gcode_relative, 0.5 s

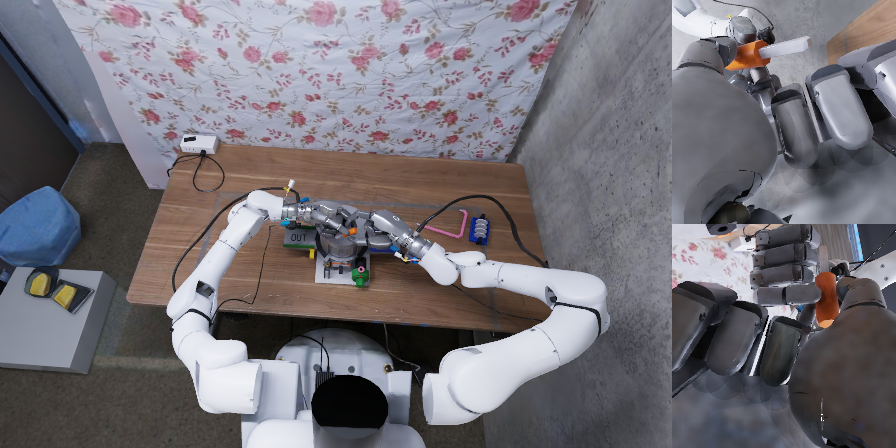R 447 -9 317, -2 84 -55, -92 -23 -31, 27, tips -58 -145 228, -56 -180 230, -21 -142 134, -1 -145 130, 17 -145 120. L 445 -11 318, -83 -55 7, 41 -69 -60, 14, tips -73 155 213, -73 180 214, -35 150 115, -15 151 116, 7 157 113. Camera -93 26 1264, 51 0 -86, 5 -100 2

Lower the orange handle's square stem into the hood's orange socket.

T1 G91 G1 X-1.5 Y0.5 Z0.5 A0.2 B0.0 C-0.1 S0.0
T1 M100 (thumb) 2.9 -4.9 -1.6
T1 M100 (index) 2.1 6.1 -1.9
T2 G91 G1 X0.7 Y0.3 Z-0.2 A0.0 B0.0 C0.0 S0.0
